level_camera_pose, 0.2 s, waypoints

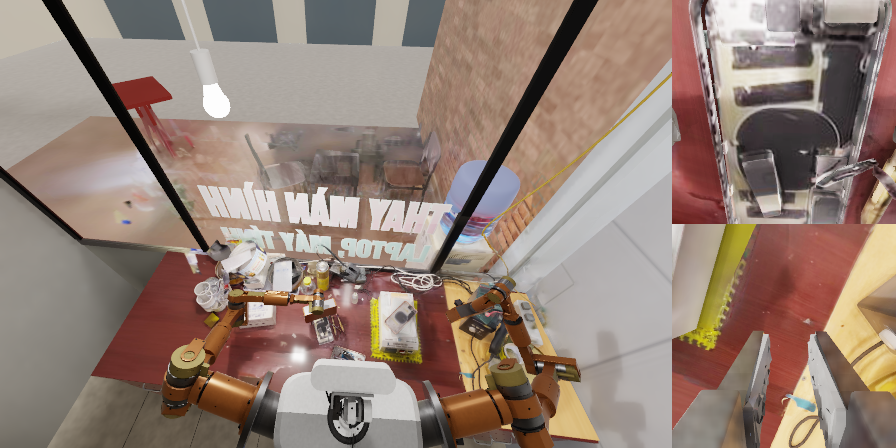R 526 1059 435, -5 99 16, 96 0 29, 14. L -63 1279 507, 0 100 -1, 95 1 31, 84. Camera 1312, 1 74 67, 100 -1 0
R632765359495599516596500529014 L484820377500600499595501531084

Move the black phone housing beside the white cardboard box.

L484823377499600499595501531084
